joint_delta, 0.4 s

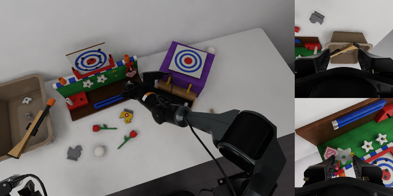R joints 33 117 -63 29 -22 10, 470 -42 110, 81 32 -50, -7 89 45, 40. L joints 13 41 -30 -3 46 2, 199 331 209, 61 12 -79, -17 99 2, 55. Camera 130 -7 767, 37 -11 -92, -30 -96 0

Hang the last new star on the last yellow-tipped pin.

R599590464645220417494 L500500500500500500501
